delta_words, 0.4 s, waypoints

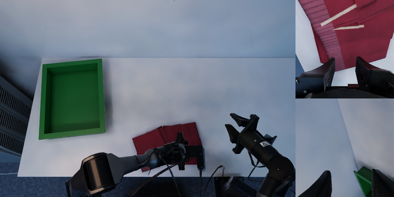R 287 781 216, -34 55 76, -24 73 -64, 37. L 151 989 151, 31 93 18, -2 -18 98, 33. Camera 1063, 0 93 36, 100 0 0

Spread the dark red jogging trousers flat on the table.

R left 4 down 2 near 2 ccw 2 tipright 2 close 1 L left 5 up 33 away 2 tipaway 1 tipright 2 open 23
